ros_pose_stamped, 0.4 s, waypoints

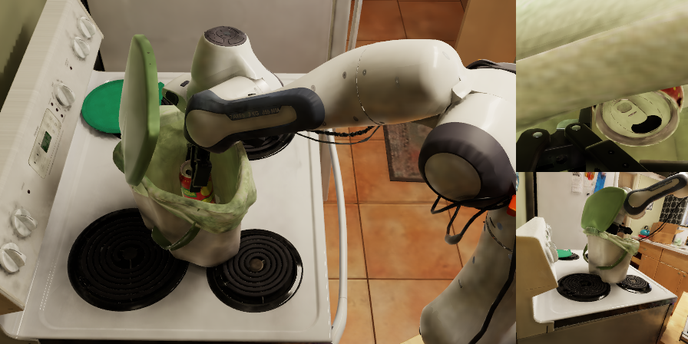R 534 298 110, 7 22 -97, -96 28 0, 76. Camera -252 527 1054, 59 -28 -76, -43 -90 0
pose: {position: {x: 0.5341, y: 0.2982, z: 0.1098}, orientation: {x: -0.598, y: 0.794, z: 0.067, w: 0.091}}
gripper: {position: 0.0759}

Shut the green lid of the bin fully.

pose: {position: {x: 0.5288, y: 0.2900, z: 0.2569}, orientation: {x: -0.600, y: 0.792, z: 0.069, w: 0.093}}
gripper: {position: 0.0762}
